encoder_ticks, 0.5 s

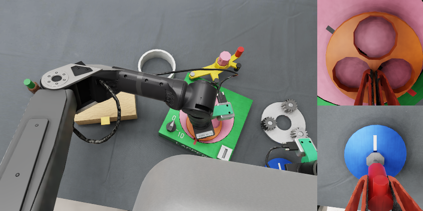R joints 14 117 -33 -28 -88 75, 238 -281 85, 0 -1 -100, 18 -98 1, 22. L joints -18 171 -72 28 84 -28, 358 -20 67, 6 -16 -99, -94 -34 0, 3. Camera 160 73 787, 31 4 -95, 13 -99 0
2210,3383,1668,1728,1048,2906,22,1838,3995,1226,2371,3000,1732,3

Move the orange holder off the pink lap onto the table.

2214,3386,1668,1732,1046,2894,10,1779,3875,1450,2325,3034,1632,0
